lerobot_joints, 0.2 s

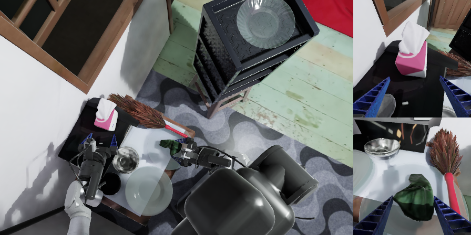R joints 18 -16 34 -91 3 -1 -91, 271 -44 53, 76 47 -45, 55 -84 4, 78. L joints -61 60 -89 -73 32 -15 45, 533 156 190, 59 -63 -50, -73 -69 0, 102. Camera 231 -25 1362, 11 -10 -99, -68 -73 0
{"right_j1.pos": 17.9, "right_j2.pos": -16.0, "right_j3.pos": 34.3, "right_j4.pos": -91.2, "right_j5.pos": 3.0, "right_j6.pos": -1.2, "right_j7.pos": -91.4, "right_grip.pos": 75, "left_j1.pos": -61.3, "left_j2.pos": 59.6, "left_j3.pos": -89.2, "left_j4.pos": -72.6, "left_j5.pos": 32.5, "left_j6.pos": -15.4, "left_j7.pos": 45.1, "left_grip.pos": 99}

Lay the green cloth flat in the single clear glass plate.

{"right_j1.pos": 15.0, "right_j2.pos": -13.9, "right_j3.pos": 34.4, "right_j4.pos": -83.8, "right_j5.pos": 3.0, "right_j6.pos": -4.8, "right_j7.pos": -91.6, "right_grip.pos": 69, "left_j1.pos": -61.3, "left_j2.pos": 59.6, "left_j3.pos": -89.2, "left_j4.pos": -72.6, "left_j5.pos": 32.5, "left_j6.pos": -15.4, "left_j7.pos": 45.1, "left_grip.pos": 100}
